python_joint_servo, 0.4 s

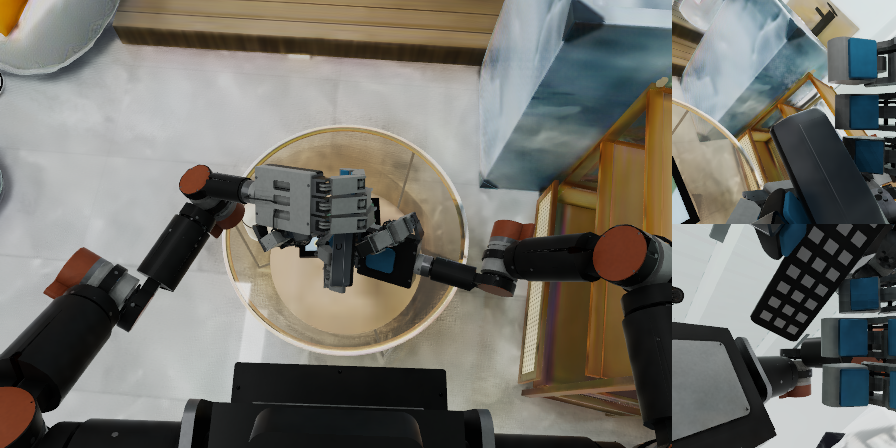R joints -10 87 120 69 -84 -49 136, 357 -5 338, -60 46 66, 7 -79 61, 23, tips -99 -61 139, -101 -115 137, -62 -109 119, -38 -126 116. L joints -142 -97 -57 41 -135 -84 -46, 429 -7 354, 47 -58 -66, 10 -71 70, 26, tips -100 62 137, -98 114 134, -66 120 127, -33 120 109. Camera 57 -5 1236, 37 2 -93, 3 -100 -1
right.servo_j([-0.169, 1.526, 2.089, 1.209, -1.471, -0.850, 2.369])
right.gripper.move(0.023)
right.move_thumb(-0.099, -0.061, 0.139)
right.move_index(-0.101, -0.115, 0.137)
right.move_middle(-0.062, -0.109, 0.119)
right.move_ring(-0.038, -0.126, 0.116)
left.servo_j([-2.483, -1.687, -1.002, 0.724, -2.350, -1.463, -0.803])
left.gripper.move(0.026)
left.move_thumb(-0.100, 0.062, 0.137)
left.move_index(-0.098, 0.114, 0.134)
left.move_middle(-0.066, 0.120, 0.127)
left.move_ring(-0.033, 0.120, 0.109)

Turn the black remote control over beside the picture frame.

right.servo_j([-0.086, 1.520, 2.057, 1.135, -1.545, -0.838, 2.319])
right.gripper.move(0.022)
right.move_index(-0.101, -0.114, 0.137)
right.move_middle(-0.062, -0.109, 0.118)
left.servo_j([-2.465, -1.691, -1.016, 0.760, -2.334, -1.508, -0.590])
left.gripper.move(0.024)
left.move_thumb(-0.100, 0.062, 0.138)
left.move_index(-0.098, 0.114, 0.135)
left.move_middle(-0.066, 0.119, 0.127)
